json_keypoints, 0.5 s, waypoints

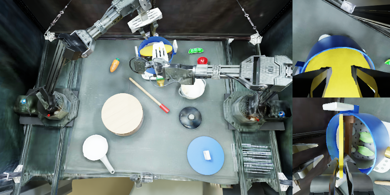R 235 -31 161, 71 15 -68, -67 -15 -73, 7. L 333 12 160, -6 -19 -98, 46 -88 14, 29. Camera -211 12 924, 29 1 -96, 2 -100 0
{"right": {"points": [149.4, -49.5, 242.9, 244.0, -29.2, 170.6, 226.3, -33.3, 151.2]}, "left": {"points": [340.1, 34.3, 277.5, 344.4, -10.0, 163.3, 321.7, 33.3, 156.4]}}

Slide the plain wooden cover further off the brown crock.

{"right": {"points": [136.9, -53.9, 280.3, 229.5, -35.6, 205.5, 216.1, -38.5, 190.9]}, "left": {"points": [316.1, 70.7, 322.4, 316.6, 3.6, 214.5, 290.5, 81.0, 198.4]}}
